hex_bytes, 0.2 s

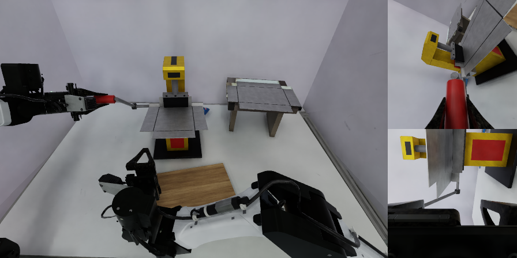R -122 423 339, -6 1 100, 2 100 -1, 85. L -268 322 498, 82 24 52, 3 89 -45, 26. Camera 589, 1 66 75, 100 -1 0

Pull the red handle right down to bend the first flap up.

8007FB8008008008001C57305F58787F9801808FFF
